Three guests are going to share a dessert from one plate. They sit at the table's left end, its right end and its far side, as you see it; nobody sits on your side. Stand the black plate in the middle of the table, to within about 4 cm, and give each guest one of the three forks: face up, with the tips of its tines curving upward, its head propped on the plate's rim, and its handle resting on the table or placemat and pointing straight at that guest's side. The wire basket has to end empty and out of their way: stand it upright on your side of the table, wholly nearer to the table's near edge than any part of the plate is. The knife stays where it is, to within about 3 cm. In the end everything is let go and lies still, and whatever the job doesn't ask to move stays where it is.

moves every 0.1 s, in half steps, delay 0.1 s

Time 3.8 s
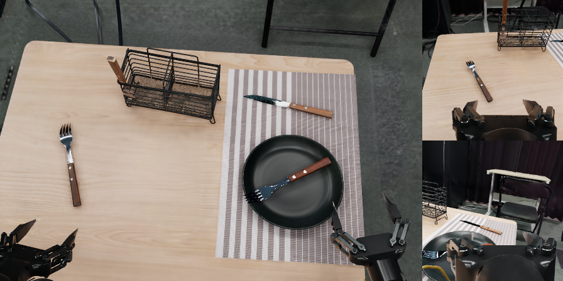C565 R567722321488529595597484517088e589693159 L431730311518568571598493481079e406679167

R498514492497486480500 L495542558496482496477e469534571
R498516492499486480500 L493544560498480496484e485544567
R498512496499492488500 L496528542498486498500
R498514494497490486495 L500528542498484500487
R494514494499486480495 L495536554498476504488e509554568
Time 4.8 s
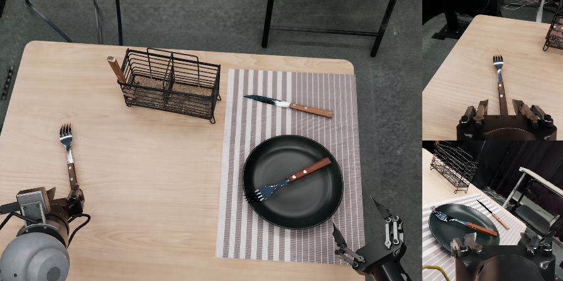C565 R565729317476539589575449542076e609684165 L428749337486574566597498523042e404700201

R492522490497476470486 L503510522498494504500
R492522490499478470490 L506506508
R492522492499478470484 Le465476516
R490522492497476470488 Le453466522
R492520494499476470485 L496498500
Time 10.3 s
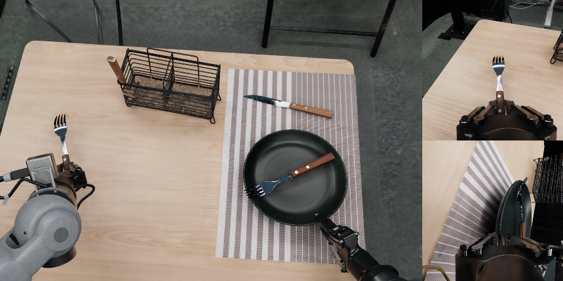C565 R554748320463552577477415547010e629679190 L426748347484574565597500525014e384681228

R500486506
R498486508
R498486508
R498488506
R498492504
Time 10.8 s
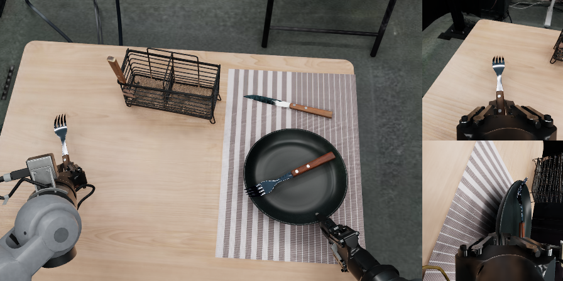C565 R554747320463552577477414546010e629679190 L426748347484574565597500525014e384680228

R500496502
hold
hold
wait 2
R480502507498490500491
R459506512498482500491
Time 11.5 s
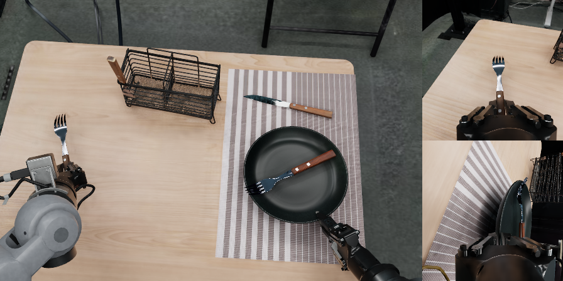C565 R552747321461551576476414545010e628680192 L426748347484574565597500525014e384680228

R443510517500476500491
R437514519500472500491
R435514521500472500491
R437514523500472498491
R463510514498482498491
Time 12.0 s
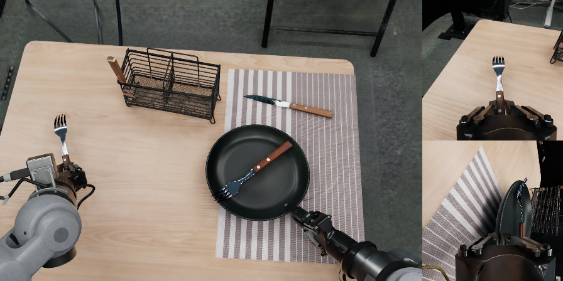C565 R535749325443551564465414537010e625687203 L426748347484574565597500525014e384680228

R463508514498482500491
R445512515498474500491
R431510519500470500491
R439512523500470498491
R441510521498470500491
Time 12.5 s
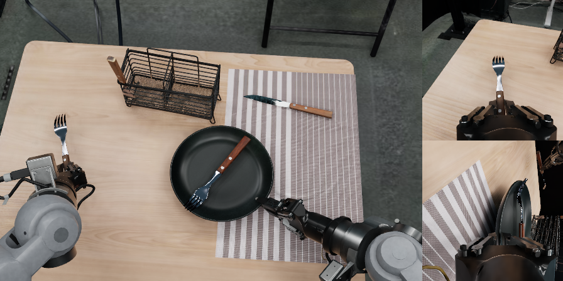C565 R521750329429551549457414528010e620693217 L426748347484574565597500525014e384680228

R441508521498470500491
R445508523500470500491
R447506526500470498491e482490595
R455502530498470498491e485476605
R462496536500470500491
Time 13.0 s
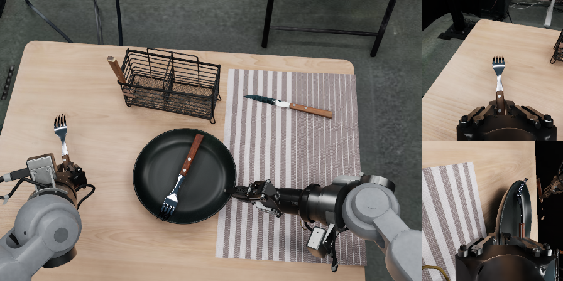C565 R506750335418552526451414515010e614693240 L426748347484574565597500525014e384680228

R476494547500472500491
R490496552498476498491e507392642
R506498546498484496491e507394616
R516520535500490494491
R509532520498492494491
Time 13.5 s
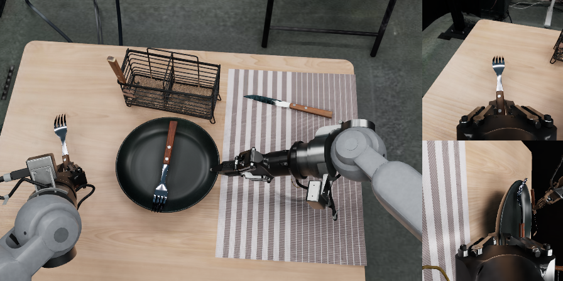C565 R502748345414551510449414504010e611677266 L426748347484574565597500525014e384680228

R503530512498494494491
R505518516500496496491
R506516510e489474528
R504518506
R504518504498502498491
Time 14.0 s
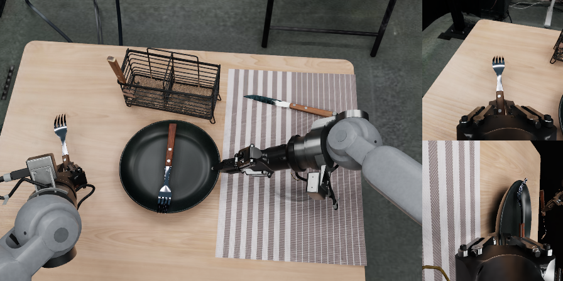C565 R502753346416553506447415503010e608671274 L426748347484574565597500525014e384680228

R502518502e493482518
R502516502e493476520
R504510502500500496515
R504506504500500496515
R504506500500500498512
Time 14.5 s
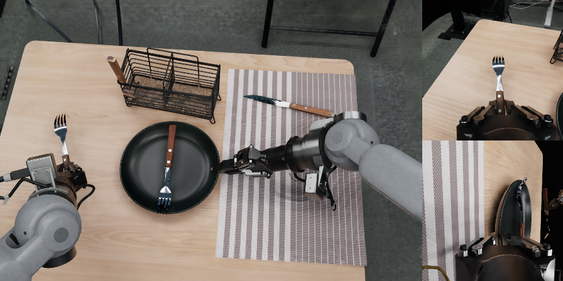C565 R501755347416553506447415503020e606668277 L426748347484574565597500525014e384680228

R506510498
R506512498
R506512498
R506510498
R504508498
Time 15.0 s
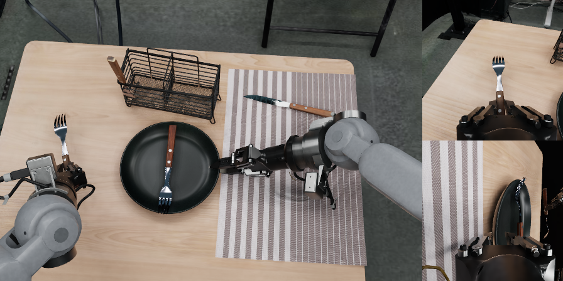C565 R501755347416553506447416503024e606668277 L426748347484574565597500525014e384680228

R504506498
R502504500
hold
hold
hold
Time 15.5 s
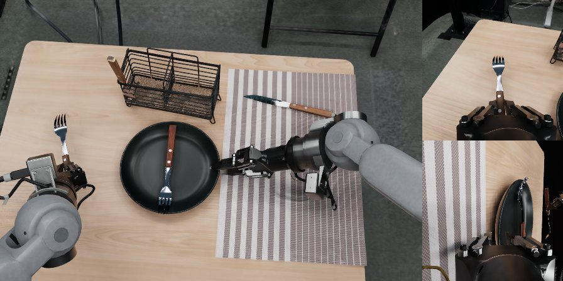C565 R502756347416554506446416503024e607667277 L426748347484574565597500525014e384680228

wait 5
R520486497 L514480503504496492490
R540472496 L530460503511494486490
R552450496500504508500 L548438506517494479490
R548434492501508518500e551458476 L560430505517494473490
R524446491501508524500e537468482 L558430505517494475490
R505466488501508522500 L552438504515494477490
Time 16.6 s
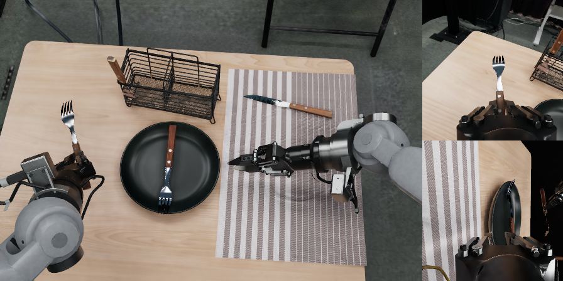C565 R512746346412546510454411505024e615663273 L436735349491568573594481529014e384681226

R493474488501508522500 L548446502513494477490
R498472490501508524500 L546444502515494479490e521530483
R494468494501508524500e508502490 L546444500513496479490e525534481
R496470494501510522500e506498494 L546446498513496477490
R498468492503508522506 L544442500513494477490
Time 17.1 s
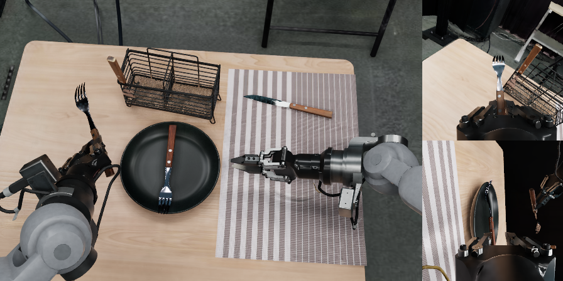C565 R510737344405525519476403507024e618664268 L449718350501558582585456530014e389688222

R498466492503506524506 L548444496511494476490
R498468492501506524500 L546442496511494476490
R502456494503508528507 L558436493511496471490
R506442496504510534506 L571430489512498465490
R508442494504510532509e500512490 L574444495508508466490
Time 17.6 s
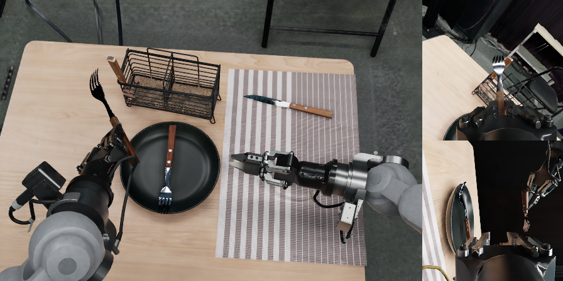C565 R510728342403503524499400505033e619667266 L461706349509550586572437529014e395694221

R506444494505508530506e500508496 L572460505505516472490e530528499
R504458492503504522500 L548474508505512482490e526524499
R508452494503502524500 L549484512503514480490
R512432495505502530500 L561490517503520478490
R510446498505502522500 L543494518503516484490
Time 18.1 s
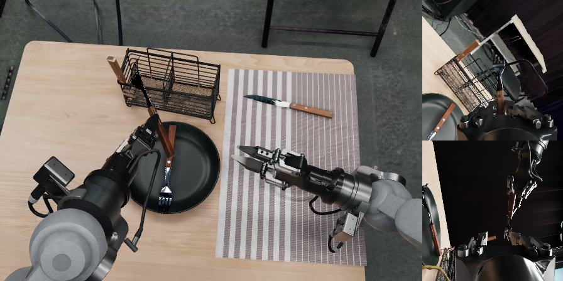C565 R513712340408474529527404501040e619670264 L481697350535540585557419515014e401700222

R498448500503502518500 L543498520501518486490
R490436502505502520500 L553494521503522484490
R488442501505500518500 L543496520503516486490
R486466505502500510500 L537504516500514490490
R484480507 L535502514500514490490
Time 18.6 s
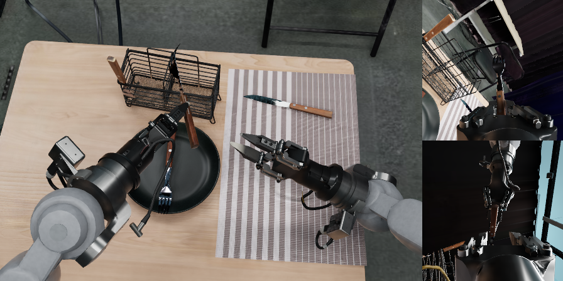C565 R511701341413461529540408497040e618672264 L493695354553533578548412505014e403702226

R482484505 L527502513500512492490
R486484505 L522504511500510494490
R488486505 L518504509500508494490e516510509
R494490504 L516504507500506496490e516510507
R498492502 L512500509500504496490
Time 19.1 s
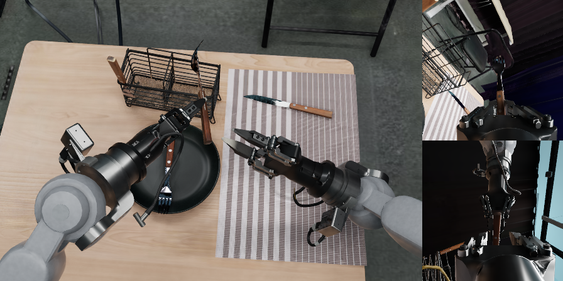C565 R508699341413461529540408498040e617672265 L499696356561530574543410500014e405703229

R500492502 L512500507500504496490
R500492502 L512502505500504496490
R500494502e498492510 L512502505500506498490
Re498492510 L510502504
L504502504
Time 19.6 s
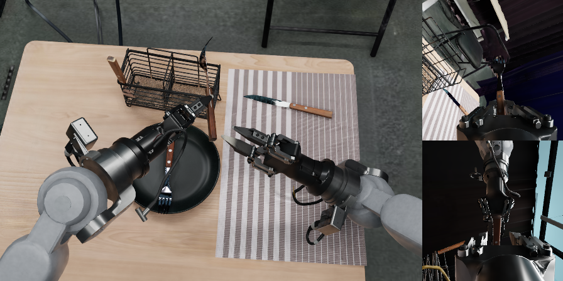C565 R508698342413461529540409497040e617671265 L502695357565528571541409498014e407704231

hold
hold
hold
hold
hold
hold
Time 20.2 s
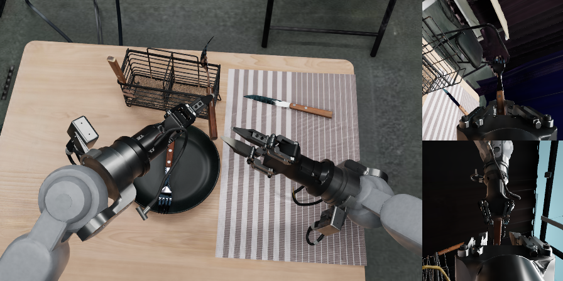C565 R508698341413461529540409497040e617671266 L502695357565528571541409498014e407704231

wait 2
R488494505
R476490509
R482492505
R486492505500498502494
R484492507500500500494
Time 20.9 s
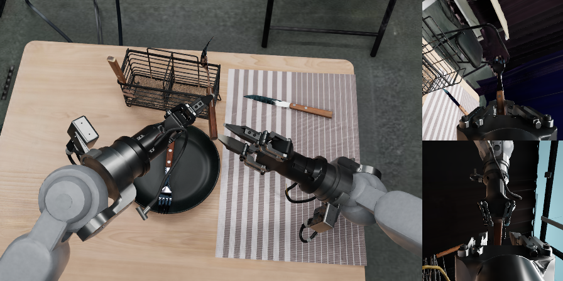C565 R504697342413460529541409498038e615671267 L502695357565528571541409498014e407704231

R482490509
R488490507
R488492505
R490494506
R490494506
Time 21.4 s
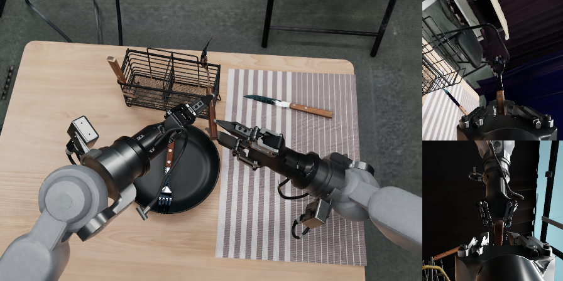C565 R500695344413460529541409498034e614671269 L502695357565528571541409498014e407704231

R490494506
R492494504500500502500e493492514
R496496502500500502466e495492512
R498502500500498498466
R502502502500500498478
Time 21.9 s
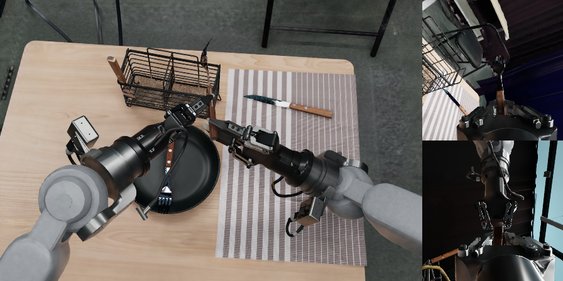C565 R498694344413460529542409498016e613670271 L502695357565527571541409498014e407704231

R502500502500500500486
R502500502500500500486
R502500502500500500486
L500500500500500498523
L500500500500500498523
L498500500500500500518
L500500500500500500505
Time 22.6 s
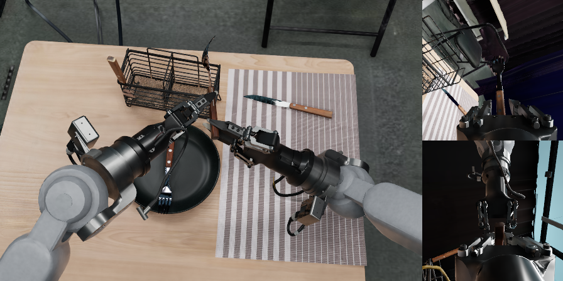C565 R499694345413460529541409498016e613670270 L502695357565527571540409498034e407703231

hold
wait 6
R520514493502500496490 L483492481
R541526486504498494490 L468484464
R545544490511496482490 L464504462496502510500
R532552496517494473490 L470528467489504518500
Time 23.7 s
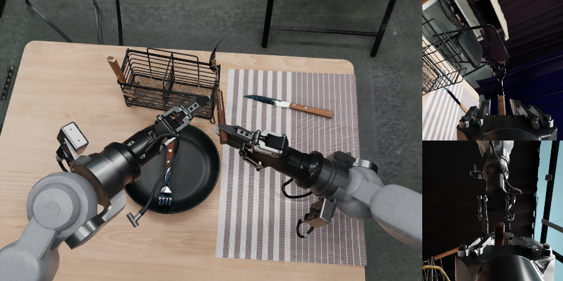C565 R504698342410464525536407495016e614668270 L497695352565530570542409499035e403701229

R524542503519494471490 L485550487485504523500
R520538507519494473490 L498562506485506525500
R514530505515496479490 L505548512489506520500
R516530505517494479490 L494548508489504524500e484476547
R518540501521492471490 L486558499485506529500e479470553
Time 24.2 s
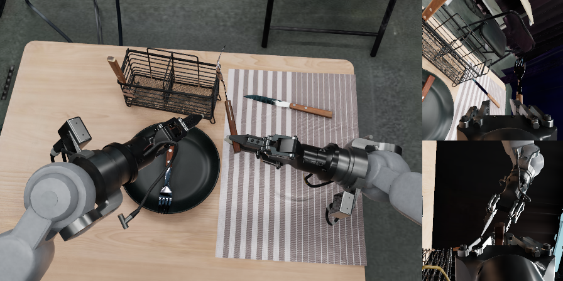C565 R508707341403481514516403481016e615663272 L495709351559551562560421508035e400697235

R522538507525492469490 L476558497484508533500
R522536503525490471490 L472556495486508535500
R524536505525488473490 L472552495488506535505
R522534503525488473490 L474550493488508535505e490468552
R522532505525488473490 L476548495488510533500e489462558
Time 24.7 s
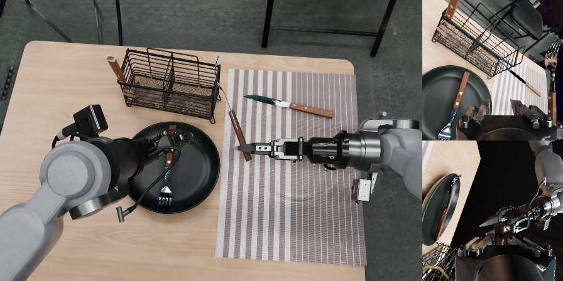C565 R513717342400505502494409460016e615657275 L488725349542575550583445513039e398691247

R524532503525486473490 L472548499490512536500
R524530505525486473490 L476546501490512536500
R524528505525486473490 L482544503492512536500e509470558
R526528505525484475490 L484542505494514534500e507462562
R524528503525484475490 L480542507494516536500
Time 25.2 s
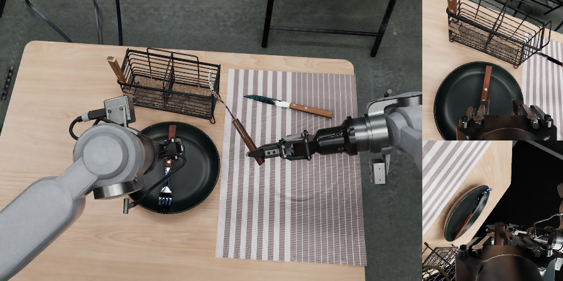C565 R518724342404527493482422440016e614650278 L483736348523588541596472507039e399685259

R524528503525484475490e498480506 L484538509494516534500
R522528501525482475490 L492532510497516528500e520472553
R522526505525482477490 L492524510497512522500e508462546
R520526503525480475490 L487518511499508518500
R520530501523478475490 L494508508500504510500
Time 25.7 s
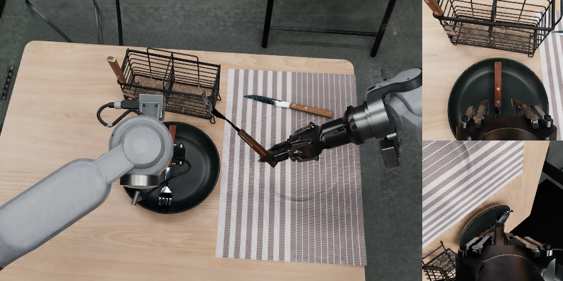C565 R525732342416553487478445419016e612643281 L479745350504593536600498494039e402679271

R520528501521478477490 Le493468520
R520530503521478477490 Le485456521
R522530503521476475490 L492496506
R518530503519476477490 L496498502
R518530503519476477490 Le491466514
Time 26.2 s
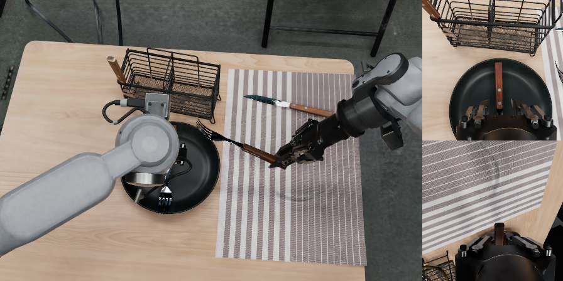C565 R531740343433573483487466407016e608637285 L479745350503594535600500494039e402673275

R520538503519478479490 Le487454519
R516538501517480481490 L494498504
R510542498511488486490
R502536498504494494490 Le491458518
R504534498502496498490 Le491448522
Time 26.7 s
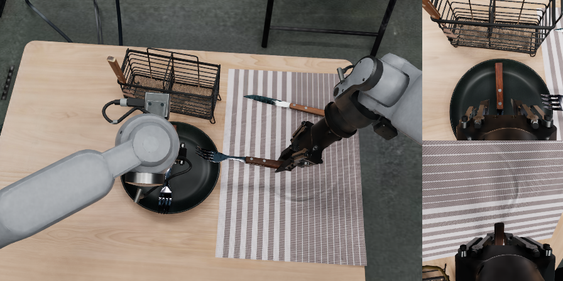C565 R534749343447583484496478402015e604635288 L480745350503594535600499494039e401669277

R506530500 L492498504
R504520502502498498490
R502518500
R502516502 Le495460516
R504518500 Le495456518
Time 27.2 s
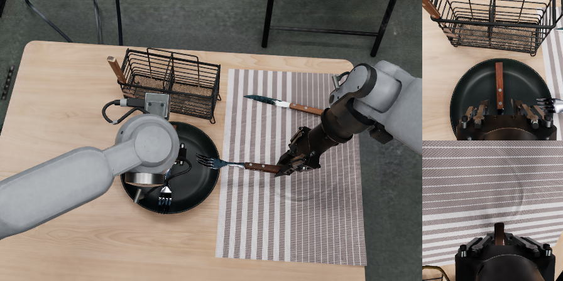C565 R534754343448584484497479402015e603638289 L479745350503594535600499494039e400664279

R502518500 L496498504
R502518500
R502514500
R504508502500500498518 Le498474510
R502506502500500498518 Le498476508
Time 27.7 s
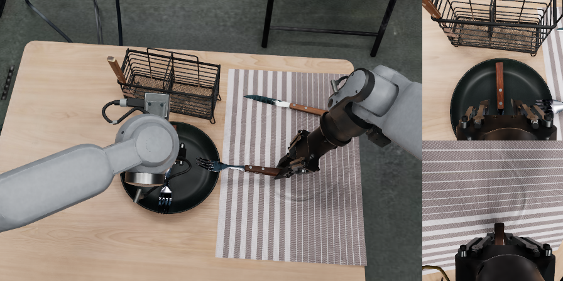C565 R534756343448584484497479402016e602640289 L479745350503594535600500494039e399660281

R502504500500500500514 L496498502
R504504498
R504504498
R502502500
hold
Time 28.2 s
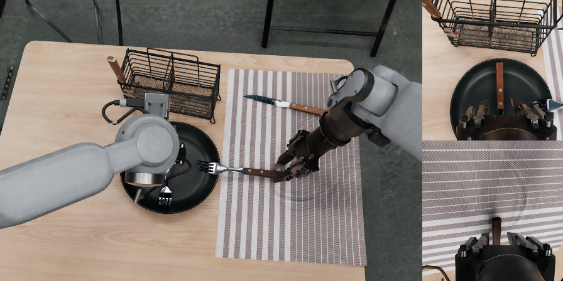C565 R534757343448584484497479402031e602640289 L479745350502594535600500494039e399658282

hold
hold
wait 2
L502514506
L501528512
L499540514500498502493
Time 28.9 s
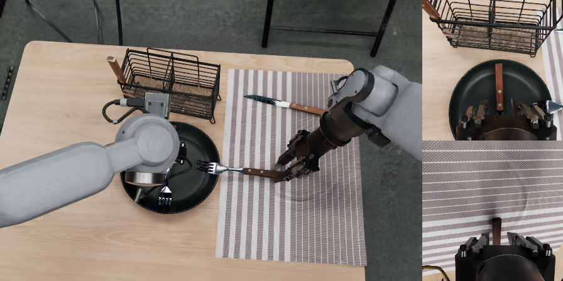C565 R534757343448584484497479402031e602640289 L479746352503593536600499493039e400658282

L499546512498498502493
L502540510498498500492
L498534510
L500520506500498500467
L500510500500498502469e506496506
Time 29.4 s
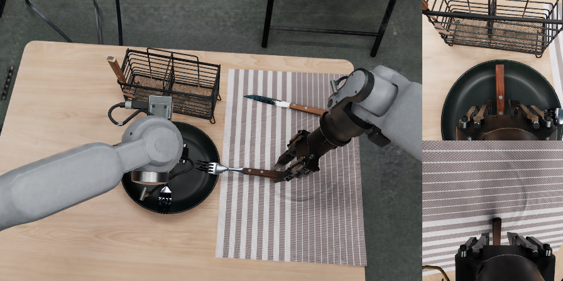C565 R534757343448584484497479402031e602640289 L479755355502593536600499495018e403661284

L500504498500500502481e504492506
L500504498498502500486
L500504498498500500486
L496504500500500500486
L498478500
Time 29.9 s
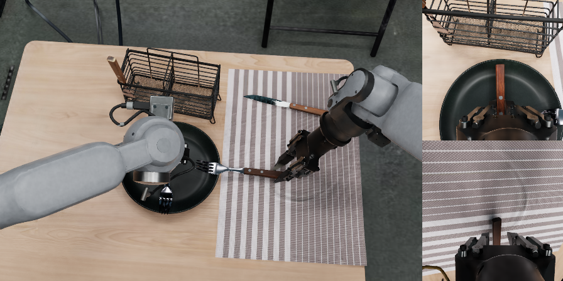C565 R534757343448584484497479402031e602640289 L480755355502593536600500495014e403659284

L498454498
L506438504
L508438506
L506464504
L504484504
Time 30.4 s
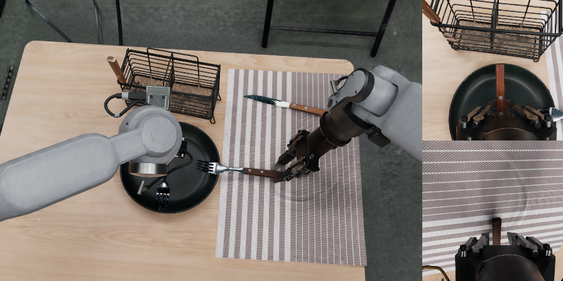C565 R534757343448584484497479402031e602640289 L479745355502594535600500496014e401656284

L502494500
L504494500
L504494500
L504494502
L504496502
hold
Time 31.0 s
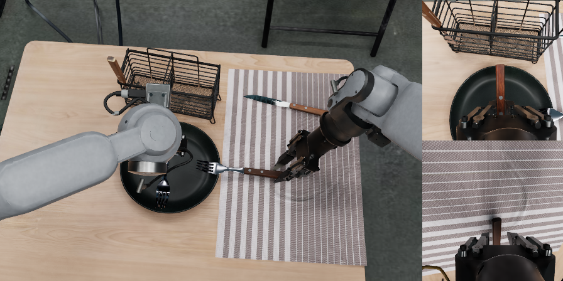C565 R534757343448584484497479402031e602639289 L479744355502593535600500495014e401656284

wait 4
R512480503 L494500500500492500490
R524462507 L488500499500482498490
R519440517502500502500 L484502499502478498490
R507432518504500504500 L482504495502476498490
R499440516 L486504493500480498490
